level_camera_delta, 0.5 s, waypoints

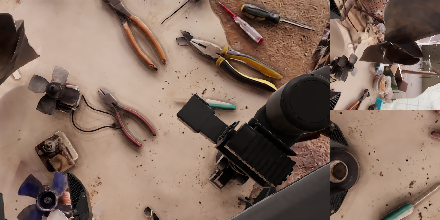R 131 795 47, 0 100 -1, 65 0 76, 69. L -207 633 18, -26 27 93, 97 3 26, 108. Camera 811, 0 98 18, 100 0 0

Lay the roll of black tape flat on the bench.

R498502500500500500481
